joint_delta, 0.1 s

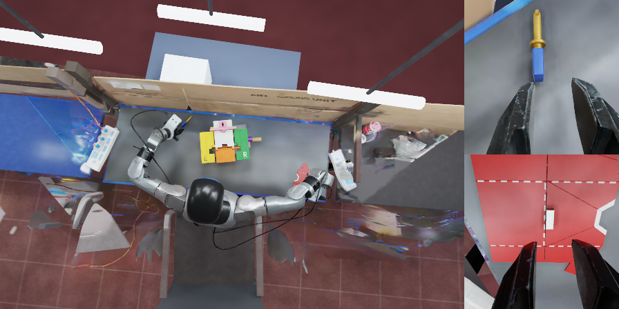R joints -66 -88 94 48 -112 -58 -54, 165 -439 64, -1 1 -100, 22 98 1, 24. L joints -47 81 -45 2 -67 42 -22, 333 227 52, 50 -34 -79, -53 -85 3, 25. Camera 55 -72 1270, 15 2 -99, 15 -99 0

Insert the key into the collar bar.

R500500500500500500500501 L507504503509502488511501
